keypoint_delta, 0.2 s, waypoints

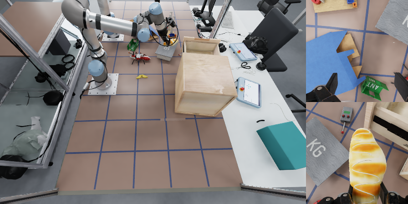R 127 700 947, 35 92 16, 47 -3 -88, 43. L 44 646 1390, -3 100 -4, 13 -3 -99, 89. Camera 993, 2 87 49, 100 -2 0

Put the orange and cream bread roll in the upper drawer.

R535470481532497455488500521
